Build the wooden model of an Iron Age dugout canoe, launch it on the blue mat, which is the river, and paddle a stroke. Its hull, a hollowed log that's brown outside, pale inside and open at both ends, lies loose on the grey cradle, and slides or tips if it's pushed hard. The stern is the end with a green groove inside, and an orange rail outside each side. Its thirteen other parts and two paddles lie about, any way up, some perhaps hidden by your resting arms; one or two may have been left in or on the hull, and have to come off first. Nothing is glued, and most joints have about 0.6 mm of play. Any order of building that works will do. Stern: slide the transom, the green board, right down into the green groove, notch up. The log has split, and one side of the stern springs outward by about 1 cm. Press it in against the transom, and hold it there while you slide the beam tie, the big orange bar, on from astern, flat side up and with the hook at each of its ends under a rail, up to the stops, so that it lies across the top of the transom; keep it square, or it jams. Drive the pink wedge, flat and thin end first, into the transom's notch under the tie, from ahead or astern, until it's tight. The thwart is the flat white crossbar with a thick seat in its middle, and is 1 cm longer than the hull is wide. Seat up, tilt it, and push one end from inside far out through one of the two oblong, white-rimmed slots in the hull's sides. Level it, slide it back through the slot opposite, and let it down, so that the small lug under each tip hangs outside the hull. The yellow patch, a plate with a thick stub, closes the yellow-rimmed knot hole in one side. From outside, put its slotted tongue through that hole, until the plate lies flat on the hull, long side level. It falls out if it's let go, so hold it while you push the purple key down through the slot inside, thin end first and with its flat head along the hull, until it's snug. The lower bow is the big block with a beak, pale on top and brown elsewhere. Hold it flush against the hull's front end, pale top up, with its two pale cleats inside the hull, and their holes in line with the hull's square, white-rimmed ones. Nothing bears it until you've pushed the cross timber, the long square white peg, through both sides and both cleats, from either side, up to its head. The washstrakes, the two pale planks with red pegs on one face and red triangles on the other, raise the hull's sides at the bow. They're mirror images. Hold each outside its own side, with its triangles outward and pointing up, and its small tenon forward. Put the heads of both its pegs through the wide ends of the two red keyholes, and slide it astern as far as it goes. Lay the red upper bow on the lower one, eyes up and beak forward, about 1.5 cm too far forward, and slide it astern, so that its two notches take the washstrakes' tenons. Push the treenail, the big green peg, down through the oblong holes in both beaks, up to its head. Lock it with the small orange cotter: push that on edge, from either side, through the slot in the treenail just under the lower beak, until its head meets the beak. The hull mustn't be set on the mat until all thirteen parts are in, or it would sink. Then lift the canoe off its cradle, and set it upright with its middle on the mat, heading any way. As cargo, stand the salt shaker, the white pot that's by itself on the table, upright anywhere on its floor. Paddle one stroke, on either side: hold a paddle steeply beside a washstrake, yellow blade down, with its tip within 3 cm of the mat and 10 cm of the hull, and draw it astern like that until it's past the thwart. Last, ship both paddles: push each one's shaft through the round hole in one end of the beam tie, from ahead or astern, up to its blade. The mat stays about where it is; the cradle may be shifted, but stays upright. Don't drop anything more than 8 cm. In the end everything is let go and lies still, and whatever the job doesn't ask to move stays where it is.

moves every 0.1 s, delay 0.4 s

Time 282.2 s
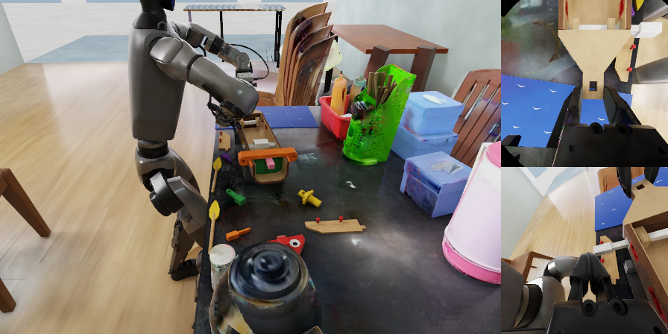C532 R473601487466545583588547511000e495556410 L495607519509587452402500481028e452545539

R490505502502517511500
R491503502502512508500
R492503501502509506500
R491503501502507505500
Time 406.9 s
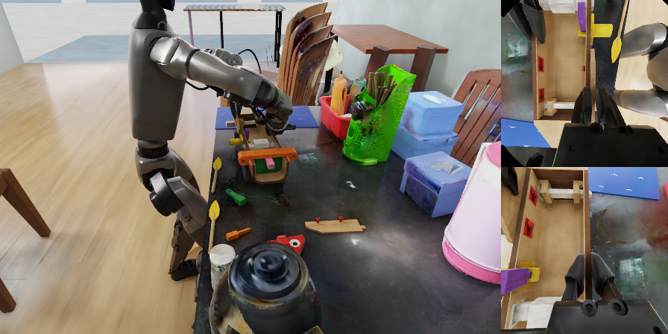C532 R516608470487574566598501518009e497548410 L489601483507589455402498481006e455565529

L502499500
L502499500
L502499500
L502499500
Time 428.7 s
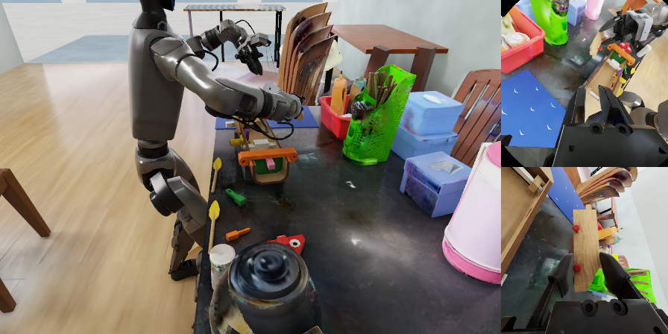C532 R533586468525542587553419525038e489551400 L508573511542558430432470433018e450557537

R485490529500487490490
R485491528499487489490
R483490531498486488490
R485490528500488490490
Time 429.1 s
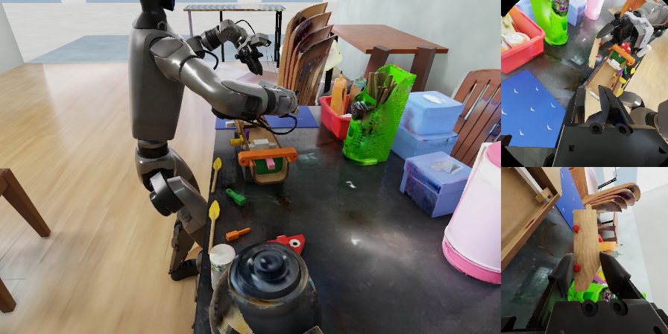C532 R528585477515544589540415535038e491553404 L508573511542558430432470433018e450557537

R486490525500489490490
R487490523500490490490
R485489526500489489490
R489490518501492492490
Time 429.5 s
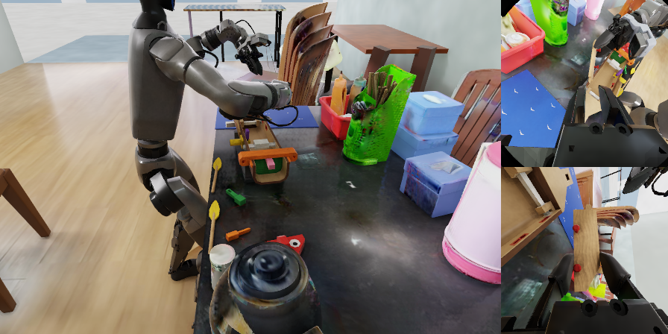C532 R523584486507546589524413543038e494555408 L508573511542558430432470433018e450557537

R491490516501493493490
R491489516501494493490
R491489517502494493490
R492489515502495494490
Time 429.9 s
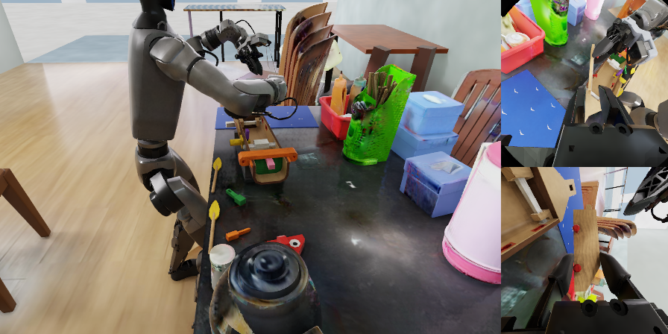C532 R519584493502548588510413547038e497556412 L508573511542558430432470433018e450557537

R492489513502495494490
R492489513502495495490
R492489513503494495490
R493488513503495495490
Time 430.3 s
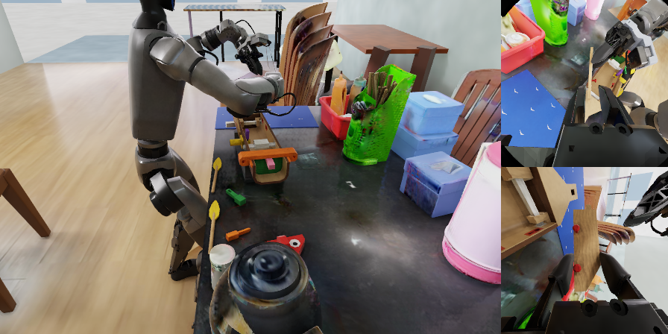C532 R517584496501549587503413549038e498556415 L508573511542558430432470433018e450557537

R495489510503496496490
R496489508503497497490
R496489507503498498490
R497489506503498499490
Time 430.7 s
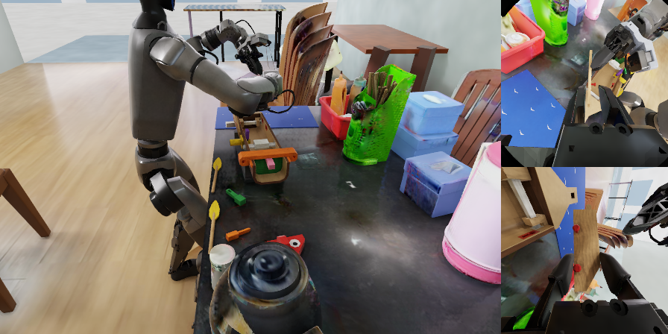C532 R515584499499550586496414550038e498557417 L508573511542558430432470433018e450557537

R497488506504498499490
R496488506504498499490
R497488507504498499490
R497488506504498499490
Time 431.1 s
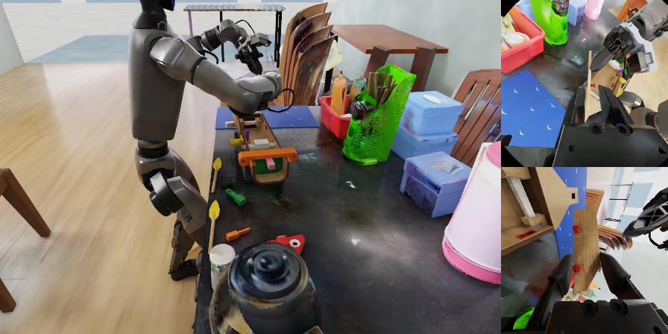C532 R515584500500551586494414551038e499557417 L508573511542558430432470433018e450557537

R497489506504498499490
R497488506504498499490
R497489506503498499490
R497489506503498499490
R497489506503498499490
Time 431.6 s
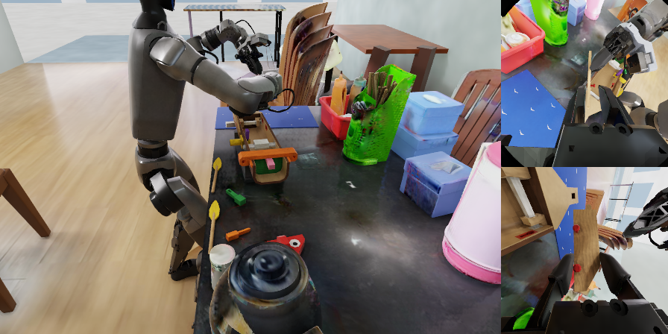C532 R515584500499551586494414551038e499557417 L508573511542558430432470433018e450557537

R497488506504498499490
R497488506504498499490
R497490505504499499490
R498490505503499499490
R498490505503499499490
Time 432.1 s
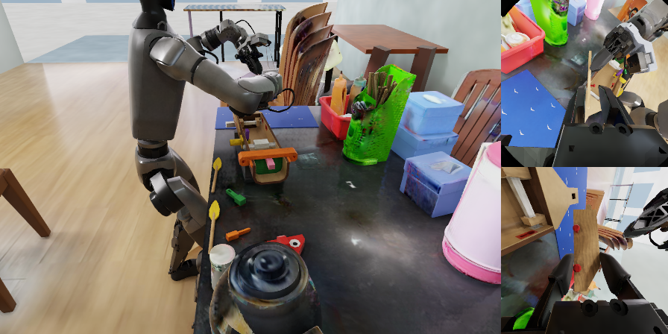C532 R515584500499551586493414551038e499557417 L508573511542558430432470433018e450557537

R499491504503499499490
R499491504503499499490
R498491504503499499490
R498491504503499499490
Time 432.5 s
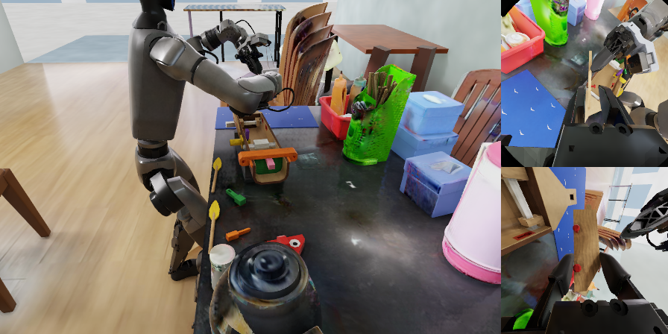C532 R515583500499550586493414550038e499557417 L508573511542558430432470433018e450557537

R499491504503499499490
R499492504503499499490
R499492503503499499490
R499492504503499499490 L502504497498500500500
R499492504 L504509494497500499500
R499492503 L506512492496500499500
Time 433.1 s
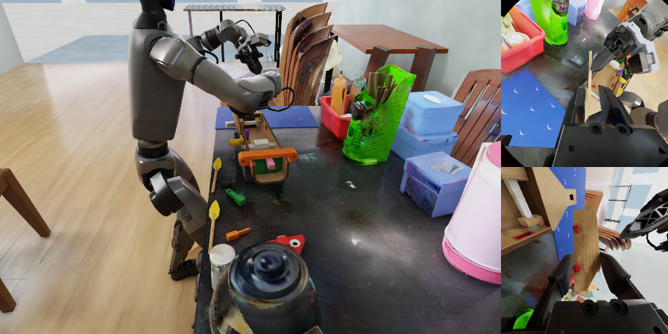C532 R515583500499550586493414550038e499557418 L508573511542558430432470433018e450558537

R499492503 L506512492496500498500
R499492503 L507510490
R499492503 L507509489
R499492503 L506505492
R499492503 L505505494
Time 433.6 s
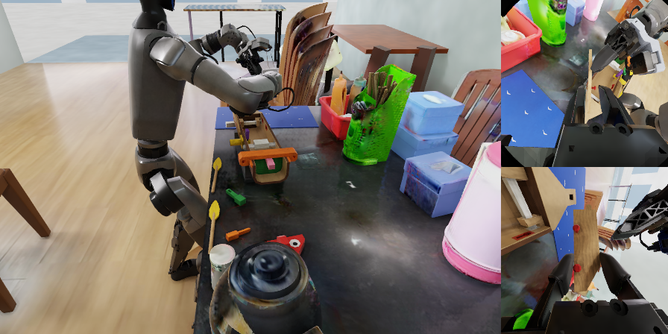C532 R515583500499550586493414550038e499557418 L508576509542556428432467435018e450560536

R499493503 L504506494
R499495503 L505506492
R499497502 L504505494
R499497502 L504505494
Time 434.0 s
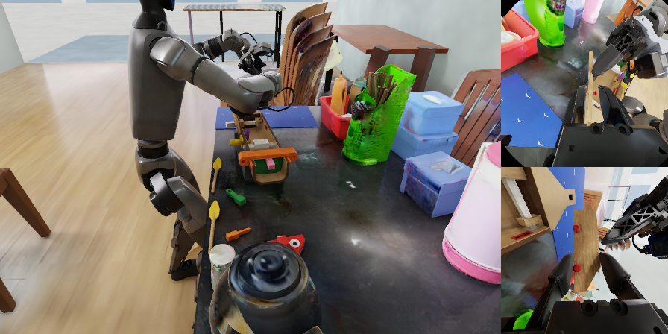C532 R515583500499550587493413549038e499557418 L510579506543554427431467435018e451563534

R500496502 L504504494
R500497502 L503504494
R499497502 L502503496
R500497502 L502502496
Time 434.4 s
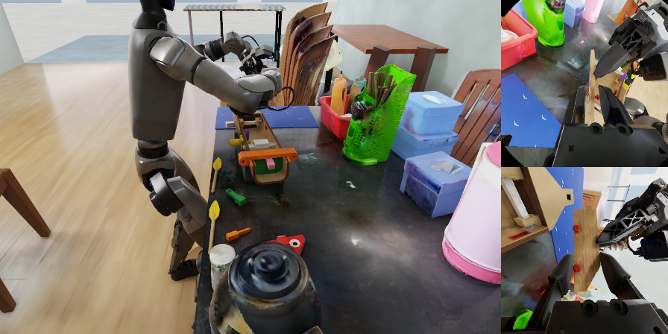C532 R515582501499549587492413549038e499557418 L512581504543554427432466435018e452564533

R499497502 L501502497
R499497502 L501501498
R500497502
R499497502
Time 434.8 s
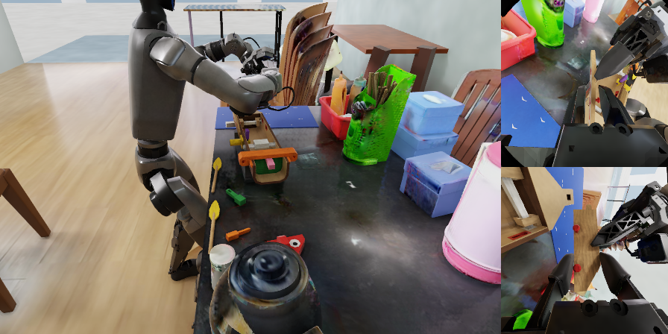C532 R515582501499549587492413549038e499557418 L513582502543554427432467435018e453564532

R499497502 L500500499501501500482
R500497502 L500500498501501500482
R499497502 L500500499501501500493
R499497502 L501500499500500500495
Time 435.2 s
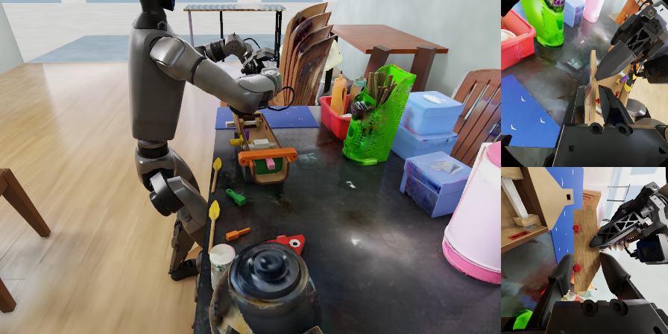C532 R515582501499549587492413549038e499557418 L513582502543554427432467435018e453564532

R499497502
R499497502
R499496502
R499497502
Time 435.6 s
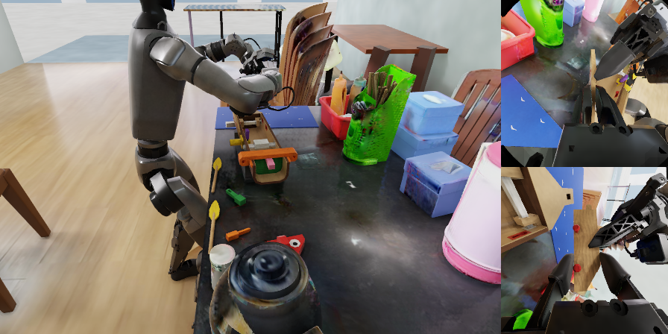C532 R515582501499549587492413549038e499557418 L513582502542554427431467435006e453564532

R499497502
R499496502
R499496502
R499496502
R499496502
R499497502
R499497502
R499496502
R498497502
R498496502
R498496502
R498496502
R498496502
R498497502
R498496502
R498496502
R498496502
R498496502
R498496502
R498497502
R498497502
R499497502
R499497502
R498497502501499500514
R499497502501499500510
R499497502501499500508
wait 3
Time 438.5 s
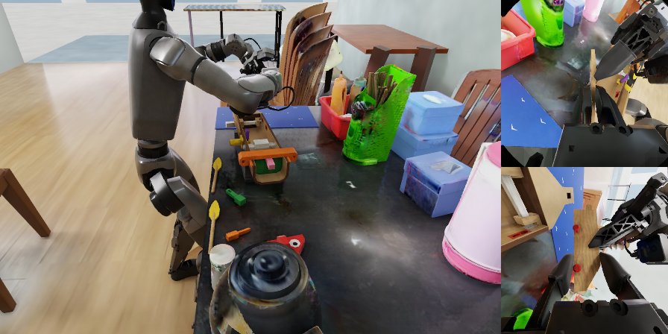C532 R515582501499549587492413549043e499557418 L513582502542554428432467435006e453564531

R500495491
R500491482
R500487476
R499487475
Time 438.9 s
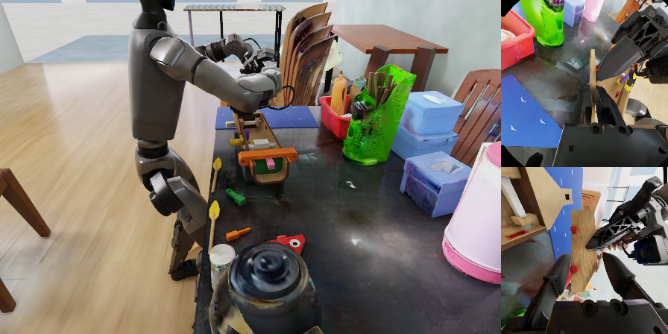C532 R515581501499549587491413548047e499556417 L513582502542554428432467435006e453564531

R502497469497506507500
R505507464494511512500
R507513463492515515500
R507513464491516515500
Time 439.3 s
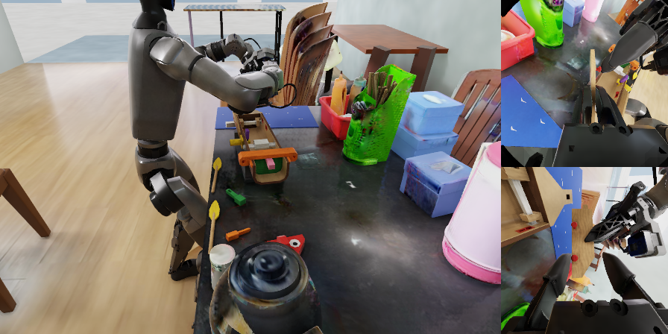C532 R515578495499548588491413548047e498553413 L513582502542554427431467435006e453564531

R506512467490517515480
R506512469490518514480
R506512472490518514488
R506512473489518514500
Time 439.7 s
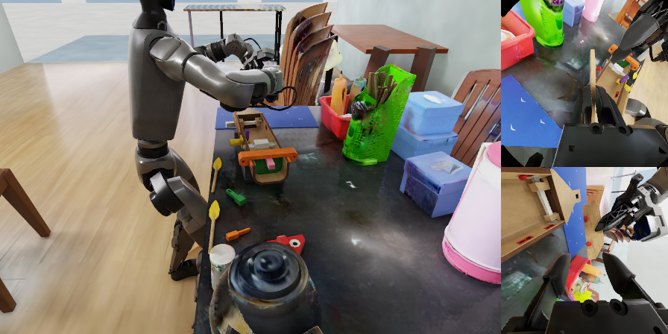C532 R517579484503554584507416553047e494549405 L513582502542554427431467435006e453564531

R505512475489518514500
R505513475489519514500
R504514476489519515500
R504514476489519515500
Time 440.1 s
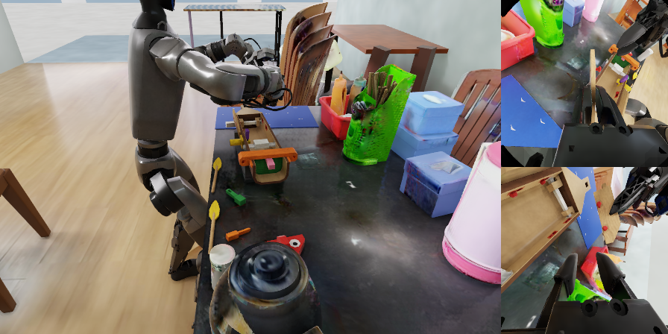C532 R519582474510563577530425558028e490544400 L513582502542554427431467435006e453564531

R504514476488519515500 L506503495507504498495
R504513477488519514500 L512506490514508497495
R503513477488519515500 L515508488518513496495
R502513477488519515500 L513511489518515497495
